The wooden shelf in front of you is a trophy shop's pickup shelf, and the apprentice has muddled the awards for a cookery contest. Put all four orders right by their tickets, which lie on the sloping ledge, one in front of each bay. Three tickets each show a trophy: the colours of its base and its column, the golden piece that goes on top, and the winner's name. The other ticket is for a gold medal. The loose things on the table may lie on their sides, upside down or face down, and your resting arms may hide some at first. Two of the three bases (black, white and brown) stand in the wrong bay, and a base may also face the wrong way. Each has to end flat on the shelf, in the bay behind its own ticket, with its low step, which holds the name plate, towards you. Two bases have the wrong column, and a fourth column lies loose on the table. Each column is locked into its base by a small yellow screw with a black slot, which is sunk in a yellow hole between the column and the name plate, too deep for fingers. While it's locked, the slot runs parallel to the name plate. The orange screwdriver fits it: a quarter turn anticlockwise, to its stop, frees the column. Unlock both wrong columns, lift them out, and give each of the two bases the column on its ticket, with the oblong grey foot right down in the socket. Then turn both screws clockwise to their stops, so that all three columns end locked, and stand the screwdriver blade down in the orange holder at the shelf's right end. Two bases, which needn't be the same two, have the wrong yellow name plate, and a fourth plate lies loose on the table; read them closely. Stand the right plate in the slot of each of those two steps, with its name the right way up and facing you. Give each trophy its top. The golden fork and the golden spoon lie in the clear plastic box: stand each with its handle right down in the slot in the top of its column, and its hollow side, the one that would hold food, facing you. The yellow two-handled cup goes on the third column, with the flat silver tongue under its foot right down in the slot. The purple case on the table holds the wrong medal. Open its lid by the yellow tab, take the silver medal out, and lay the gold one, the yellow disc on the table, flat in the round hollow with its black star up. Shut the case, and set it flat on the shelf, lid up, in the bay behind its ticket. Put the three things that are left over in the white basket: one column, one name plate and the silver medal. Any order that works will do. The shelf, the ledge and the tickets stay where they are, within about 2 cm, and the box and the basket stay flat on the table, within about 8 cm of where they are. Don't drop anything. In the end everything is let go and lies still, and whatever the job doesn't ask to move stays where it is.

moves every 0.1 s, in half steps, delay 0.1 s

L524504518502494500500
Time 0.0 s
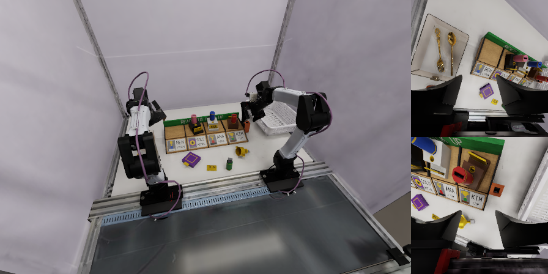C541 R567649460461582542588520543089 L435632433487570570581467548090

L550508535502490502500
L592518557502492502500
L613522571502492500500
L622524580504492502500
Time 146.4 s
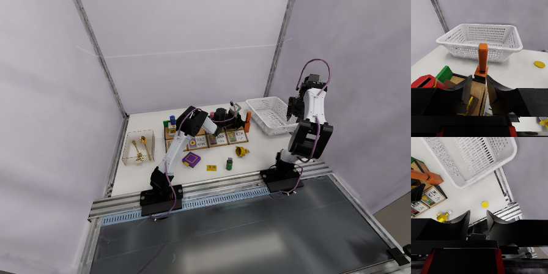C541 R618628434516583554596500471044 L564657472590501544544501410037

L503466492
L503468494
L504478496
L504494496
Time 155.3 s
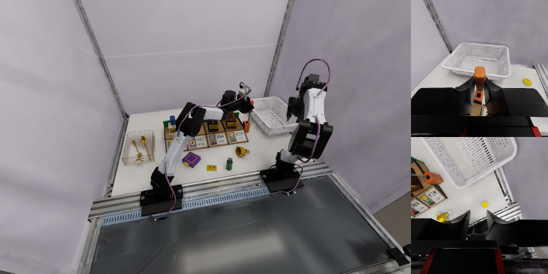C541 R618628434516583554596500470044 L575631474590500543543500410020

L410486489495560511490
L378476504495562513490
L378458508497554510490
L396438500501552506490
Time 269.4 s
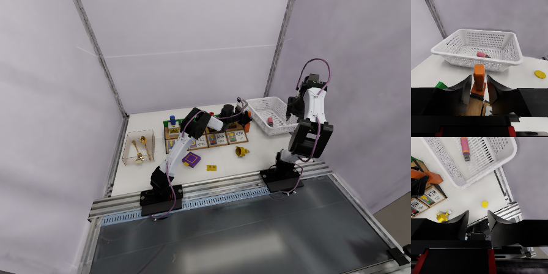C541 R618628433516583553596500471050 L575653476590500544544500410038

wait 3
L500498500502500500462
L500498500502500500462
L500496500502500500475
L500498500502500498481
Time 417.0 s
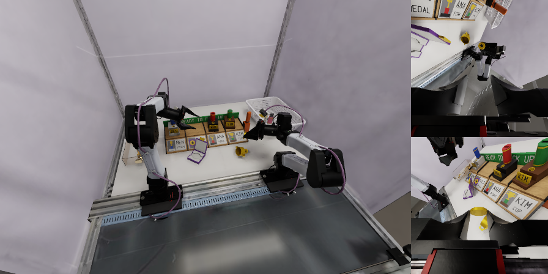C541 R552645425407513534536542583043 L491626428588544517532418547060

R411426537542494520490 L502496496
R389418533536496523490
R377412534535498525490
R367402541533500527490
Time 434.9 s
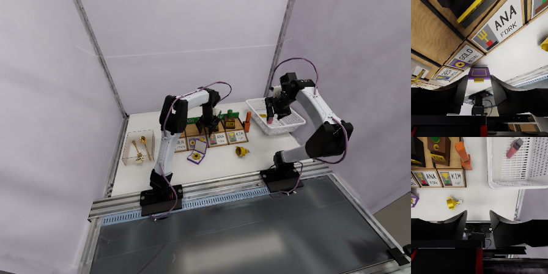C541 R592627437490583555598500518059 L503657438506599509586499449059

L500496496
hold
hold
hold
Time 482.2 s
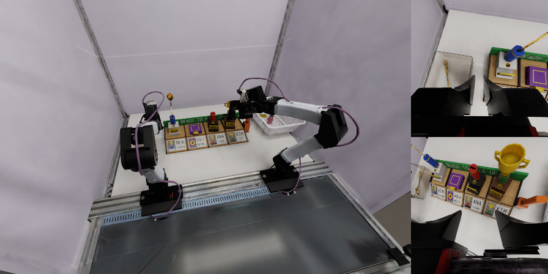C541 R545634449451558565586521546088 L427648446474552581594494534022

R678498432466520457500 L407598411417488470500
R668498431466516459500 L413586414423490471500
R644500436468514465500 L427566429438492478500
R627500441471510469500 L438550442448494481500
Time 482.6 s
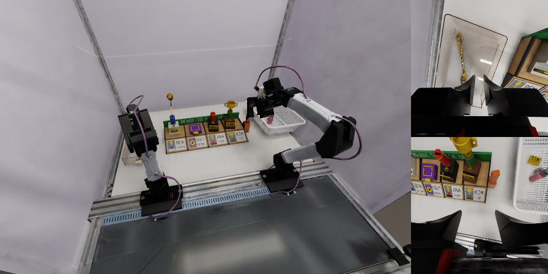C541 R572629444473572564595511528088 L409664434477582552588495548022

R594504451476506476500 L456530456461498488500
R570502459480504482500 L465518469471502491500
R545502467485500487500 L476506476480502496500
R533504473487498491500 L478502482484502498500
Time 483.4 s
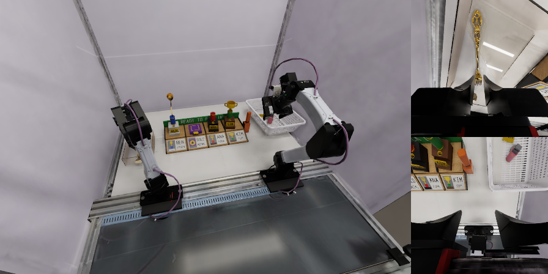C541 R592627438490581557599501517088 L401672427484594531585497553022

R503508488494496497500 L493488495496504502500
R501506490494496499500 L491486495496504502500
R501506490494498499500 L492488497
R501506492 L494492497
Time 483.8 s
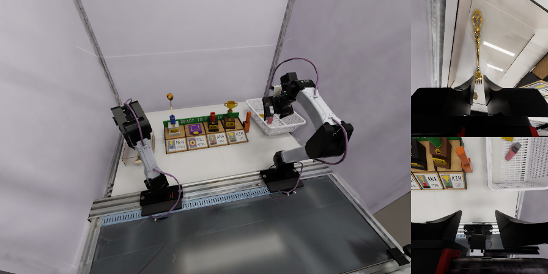C541 R592627437490582556598500518088 L400671427484594530585498552022

R501506494 L498498496
R500504496
hold
hold
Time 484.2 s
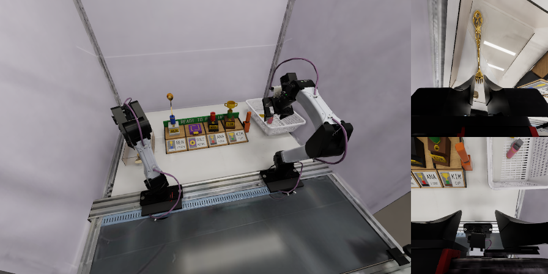C541 R592628437490583555598500518088 L400671427484594530586498551022

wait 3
L493518509502498502500
L486534517504498504500
L486548521
L490556521502498502500
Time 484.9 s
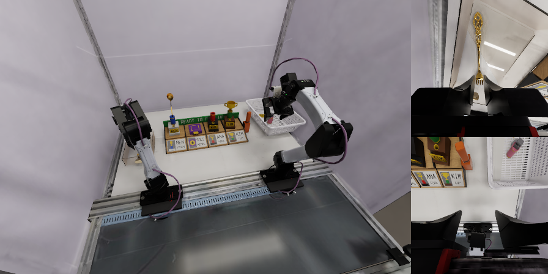C541 R592628437490583554598500518088 L399672428483594530586499551022

L495552513500498500500
L499546508498498498500
L502532504
L506522501
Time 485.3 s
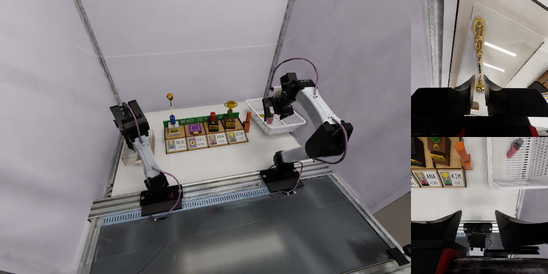C541 R592628437490583554598500518088 L397679430483594530586499551022

L506514499
L506512499
L508512499
L508512497
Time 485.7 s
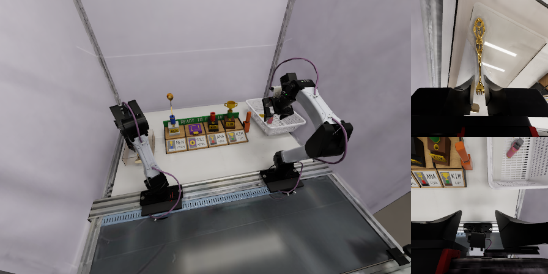C541 R592628437490583554598500518088 L397679431483594530586499552022

L508512497
L506508497
L502504500
hold
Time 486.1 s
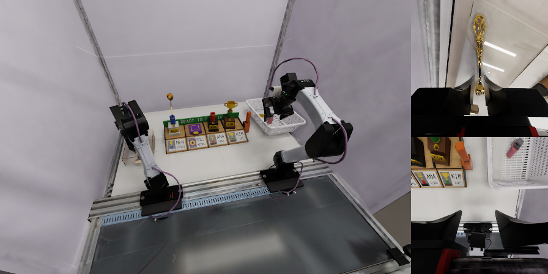C541 R592628437490583554598500518088 L398681430483594529585499552022

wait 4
L502502500
L502504500
L502504500
L500504500
L500504500
L500504500
L500504500
hold
L500504498
hold
hold
L500504500500502500478
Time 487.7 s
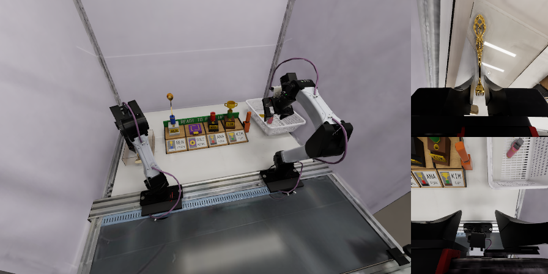C541 R592628437490583554598500518088 L398681430483594529585499553022

L500504500500502500478
L502504498500502500486
L504500496498502498494
L504500498498502498494
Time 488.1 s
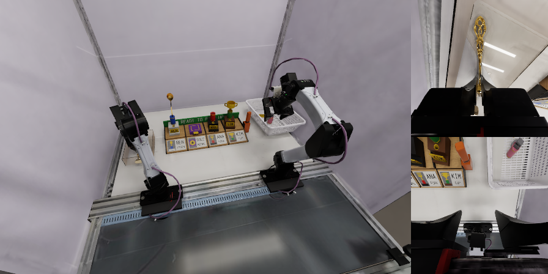C541 R592628437490583555598500518088 L397681430483594530585499553007

L504500496498502498494
L504500496
L504500496
L504500496
L504500496
L502500496
L504500496
L504500496
L504500496
L502500496
L502500496
L502500496
L502500496
L502500496
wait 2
R473498509516492500460 L505478493498500498494
R446494519532484503460 L511458489494500497494
R399494518551470507460 L511436489
R375500512561462510473 L504414498
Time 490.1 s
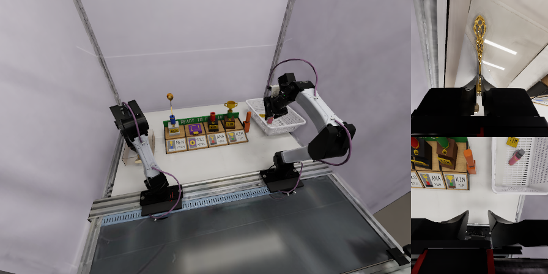C541 R587627438484578560597499526048 L399680428486596526586499552007

R350502507568454513477 L501400506508498501494
R338500510572450517488 L499388510512498501494
R336498508572450519500 L511384511517496488494
R340492508572452521500 L523384510518496474494
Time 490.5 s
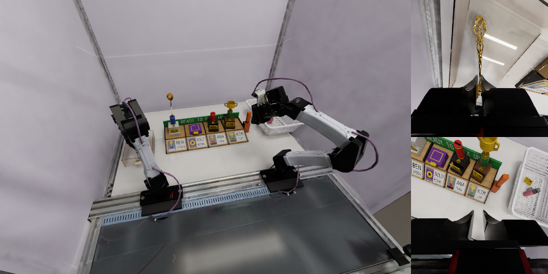C541 R562629434457557570583493556024 L400671426489597522586498551007

R352488506568456521500 L561392510513490450494
R360480506568456521500 L591396507508486433494
R370478505564460522500 L634408509498484418494
R375478500562460520500 L664424510489482405494
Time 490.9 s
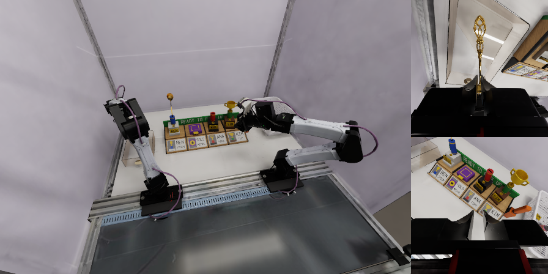C541 R539632432434534567565481574024 L407657427508597524583480552007

R381480496560460520500 L684432510482482397494
R382476489560458520500 L694428513482482393494
R390484485556458519500 L691422518482478395494
R395484478554458519500 L683420522482476397494
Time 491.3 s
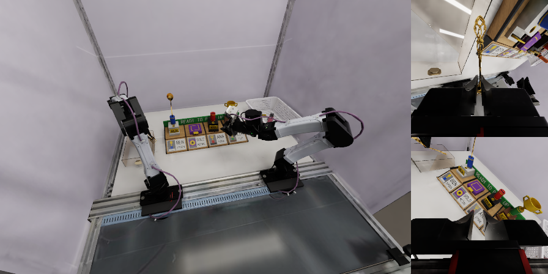C541 R522637432421519558550465579024 L429652428548587515565454560007

R410486479548460515500 L677428523481476411494
R419490478542464514500 L677440521476476422494
R440490480533470511500 L677442519478480442494
R450492481527476509500 L671438520486482457494
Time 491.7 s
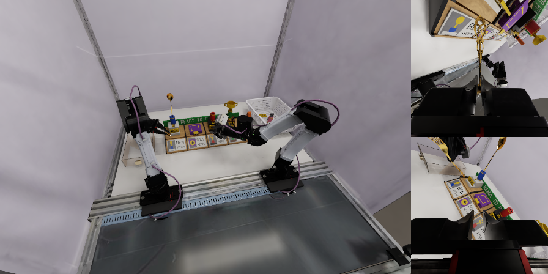C541 R507642431411508545535450579024 L459646428578562507539443572007

R464482485521482510500 L655432519495486468494
R471474489517486512500 L638426519501488474494
R475470490515488513500 L612434517502488476494
R477470492515490511500 L592446513500490478494
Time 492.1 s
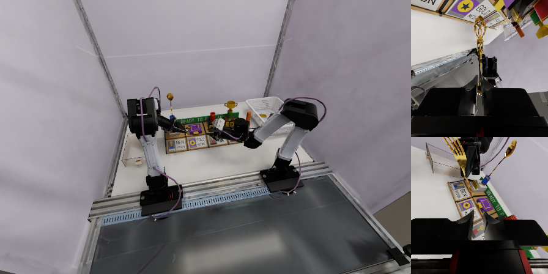C541 R503643430408505540531446578024 L479642428582557503536444575007

R479480494513492507500 L567454510500490482494
R481486494511492505500 L551456507502494484494
R487488495509494505500 L533458507507494485494
R491486495507496505500 L521460506509494485494
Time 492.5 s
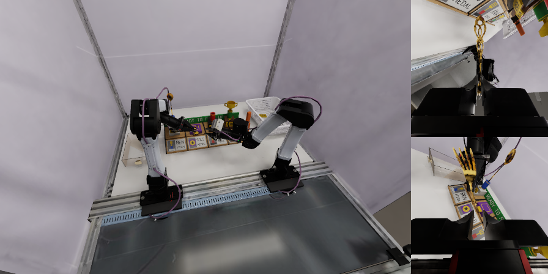C541 R501642430407502537529443577024 L489641428584555502533446577007

R495484494505498506500 L513462505509494485494
R496484496505498506500 L511462505509496487494
R496486496504498504500 L510460503509498487494
R496488496 L510460503509498487494
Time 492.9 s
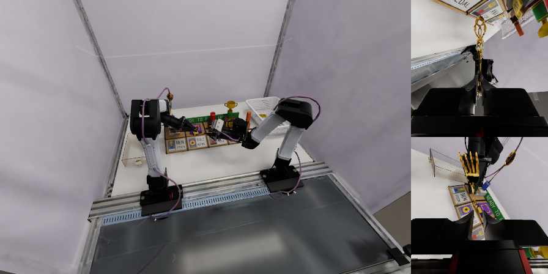C541 R500642430407500536529443576024 L490640428584554503531447578007

R498492496 L508464503509498489494
R498496496 L506474501507498491494
R500498496 L504488502504500496494
hold
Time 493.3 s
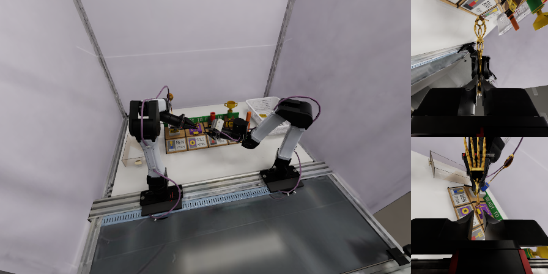C541 R500641430406499535530442576024 L491635429587549506528441576007

L500506500
L500506500
L498508500
L498508500
L498506500
L498506500
L500506500
L498506500
L498506502
L498506500
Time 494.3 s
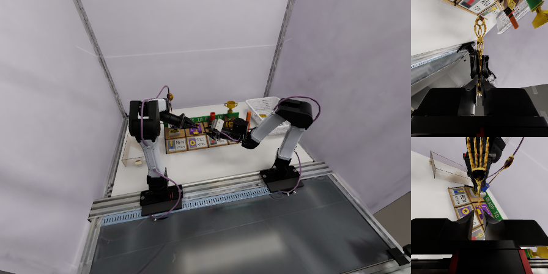C541 R500641430406499535529442576024 L491635429587549506528441576007

L500504500
L500502500
hold
R482494502500498502500
R464488503502496504500
R451488511502496504500
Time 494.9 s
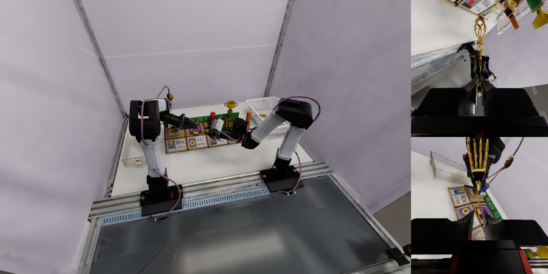C541 R499640429406498535530442576024 L491635429587549506528442576007

R445498515
R451506517
R455506516
R469508511
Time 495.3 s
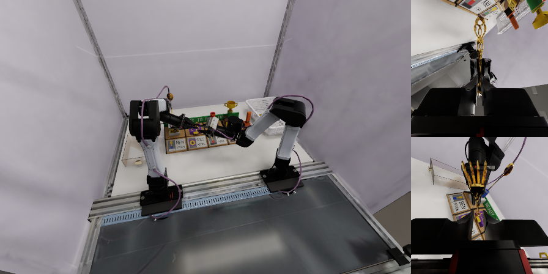C541 R492637431406495533530442576024 L491635429587549506528442576007

R481514508
R492524503
R494524503
R494524503
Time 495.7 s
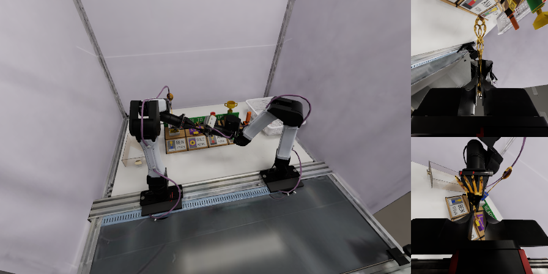C541 R489636432406494533530442575024 L491636429587549506528442576007

R494524503
R494520503
R496512502
R498504502
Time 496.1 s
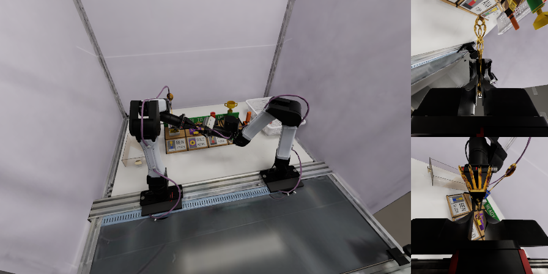C541 R489639432406496533529442576024 L491636429587549506528442577007

hold
hold
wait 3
R500498502500500502476
R500498502500502502476
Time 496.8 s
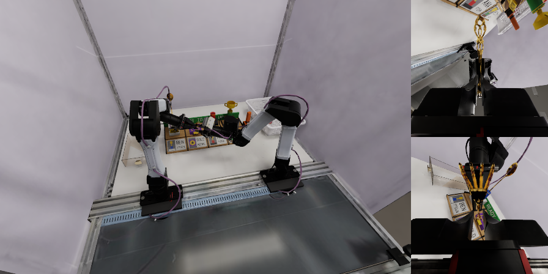C541 R488639432406497533528442576019 L491636429587549506528442577007

R500498502500502502485
R500496502500502502495
R500496502500500502495
R500496502500500502495
hold
hold
R500496502
R500496502
R500496500
R500496500
R500496502
R500496500
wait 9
L500498500500500498516
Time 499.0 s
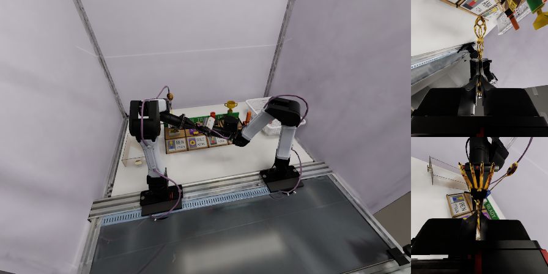C541 R488639432406497533528442576005 L491636429587550506528442576007

L500498500500500498516
L500498500500500498515
hold
hold
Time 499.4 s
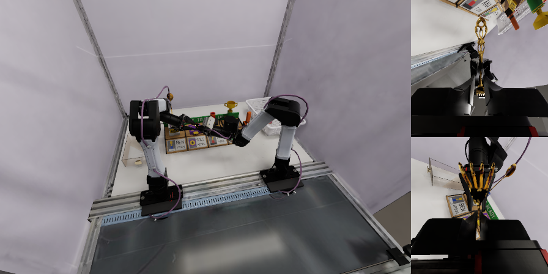C541 R488638432406496533529442576005 L491636429587549506528442576022

hold
R502504500
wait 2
L479490492
L458480484496502500500
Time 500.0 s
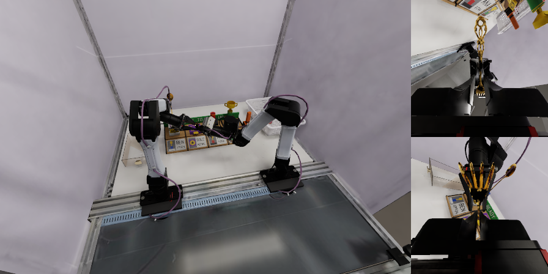C541 R488638432406496533529442576005 L491635429587549506528441576022

L445472487500504502500
L434464498506502503500
L447476513529508511500
L460496518544512518500
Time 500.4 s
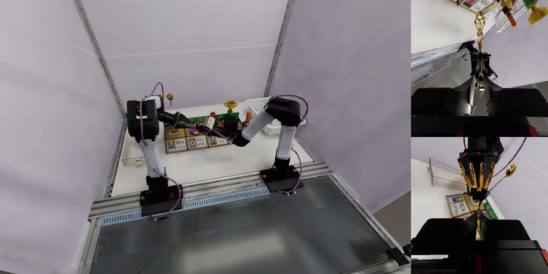C541 R488638432406496533529442576005 L483631428587549508528439574022

R529508525482524498495 L478508518567518526500
R557512549461548496495 L484512522585522532500
R593502571446572499495 L486506523604524538500
R618486581438586502495 L490508523611524541500
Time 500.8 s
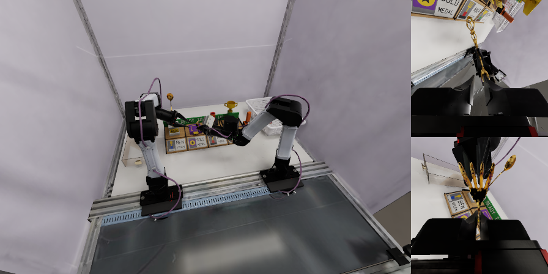C541 R491639435409500542535447577005 L481630429584551516537423552022

R625468590437594512495 L489512529613524541500
R626462594439598516495 L491514535613524543500
R604456614448604523495 L488512541615522543500
R586458624454604527495 L488508543619520543500
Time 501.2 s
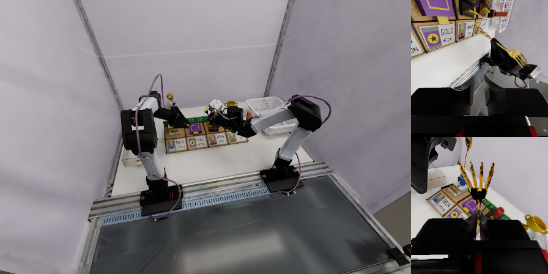C541 R506630447432509573568470567005 L481630428580551532552415505022

R563466630464602524495 L492502561616516539500
R549484630468596521495 L496496581612512537500
R537498611473582515495 L512502621599506530500
R533502593477570514495 L525510652587502526500
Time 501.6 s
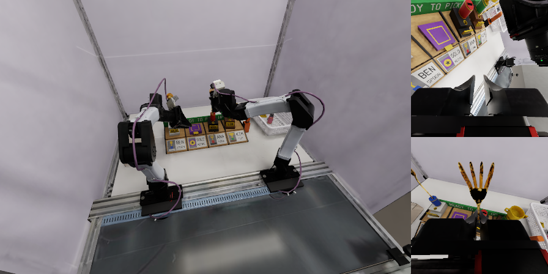C541 R511619467469514594594492533005 L482631431578543547561431461022

R527504568485554512495 L534518665572498521500
R519506550491540511495 L536526667562496516500
R517528528492528505495 L531520648552492513500
R515546515494518499495 L525506632549492511500
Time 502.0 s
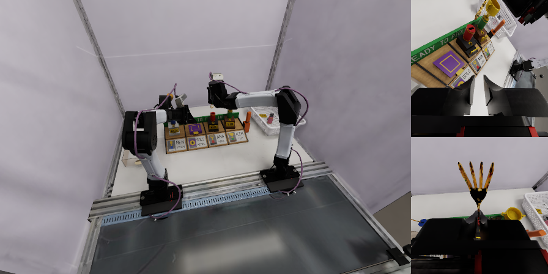C541 R513617480491518598600502509005 L489641449578535552563450441022

R515546505496512496495 L517488611543492508500
R514540501495510494495 L512476597539492506500
R514536501497508494495 L503472574531490505500
R514534501497508494495 L498474559524490504500
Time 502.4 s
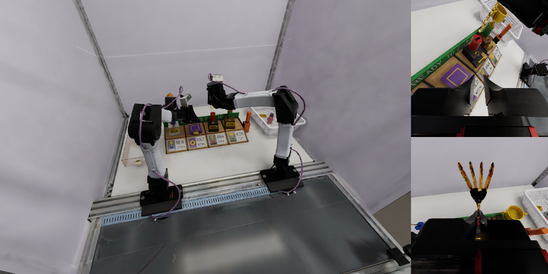C541 R513619480493519598600502507005 L492643458578531555563457435022

R514534501497508494495 L497476547520490504500
R512530501497508494495 L494478543517490504500
R512528501497508494495 L494480541517490504500
R512528501497508494495 L496482539514490503500
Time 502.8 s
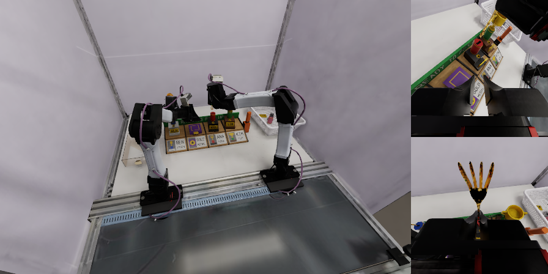C541 R513619480494520598600502506005 L492642460577530556564459434022

R510528501498506496495 L495484535512492503500
R506520501 L496490522508494501500
R504508500 L497496512
hold
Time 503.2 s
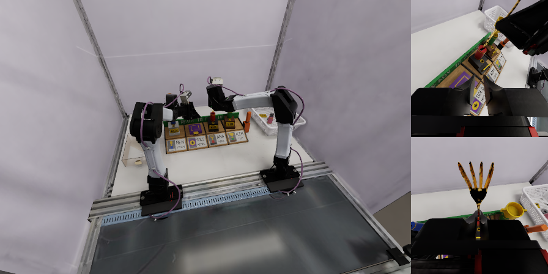C541 R515624480497521598600499504005 L492640464575528560566464435022

R500494500
R500494500 L502504496
R500496500 L502504496
R500496500 L502504496
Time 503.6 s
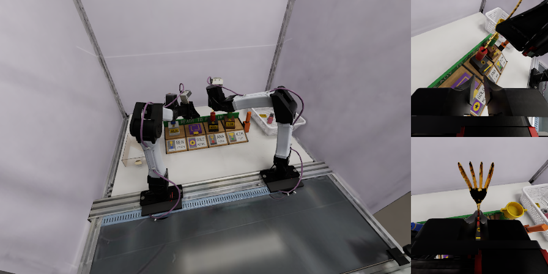C541 R515623480497521598600500503005 L492640465574527561567465435022

L502504496
L502504496
L502504496
L502504496
L500504496
L500504496
L500504496
L500504496
L500504496
L500504496
L500504496
R496500496 L500504496
R493506493500500498495 L500504496
R493510493 L500504496
R495514494 L500504498
R496522496
R496526496
R494530497
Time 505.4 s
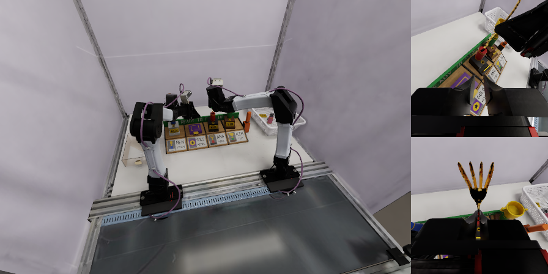C541 R515625480497521598600500503005 L492640465574527561567465434022

R494534497
R492536499
R492540499
R490544499
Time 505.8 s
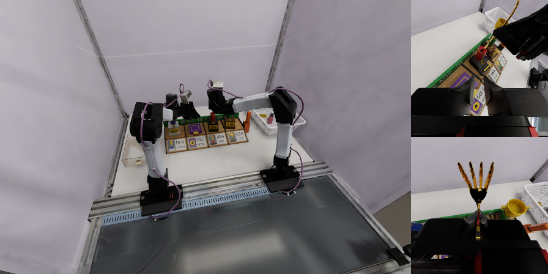C541 R515628480497520598600500503005 L492640464574527561567465434022

R490546499
R490548499
R492546499
R492538499
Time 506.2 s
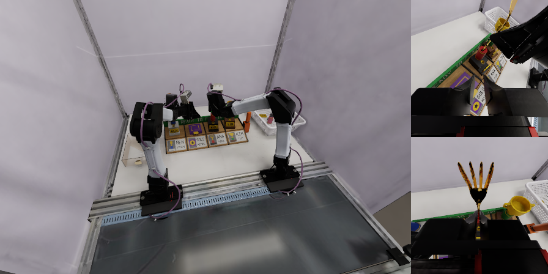C541 R515632480497520598600500503005 L492640464574527561567465434022

R492528499
R492520499
R494518499
R494520499
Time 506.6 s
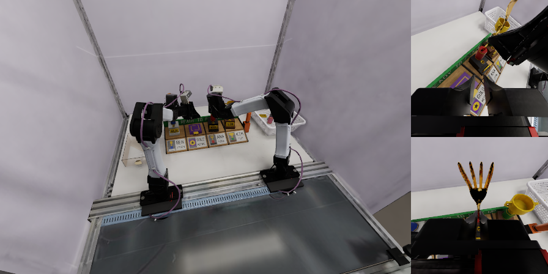C541 R515633480497520598600501503005 L492640464574527561567465434022

R494520497
R494518497
R496512496
R498504496
